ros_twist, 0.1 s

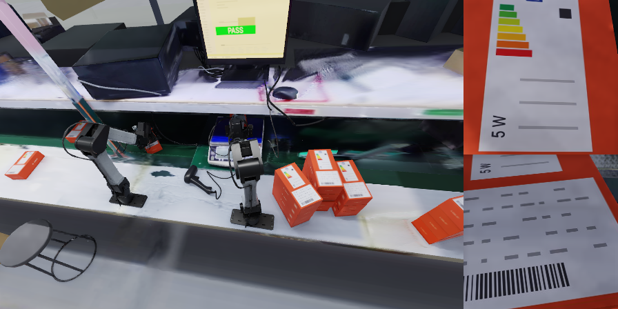R 451 -202 148, 92 14 -37, 15 -99 -1, 98. L 400 393 35, 61 46 -64, 67 -73 12, 98. Camera -341 -395 905, 60 20 -77, 20 -98 -10

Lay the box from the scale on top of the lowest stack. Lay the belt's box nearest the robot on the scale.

right_twist: {linear: {x: -0.004, y: 0.001, z: -0.001}, angular: {x: 0.00, y: 0.00, z: 0.00}}
right_gripper: {position: 0.098}
left_twist: {linear: {x: 0.004, y: 0.005, z: 0.000}, angular: {x: 0.00, y: 0.00, z: 0.00}}
left_gripper: {position: 0.098}
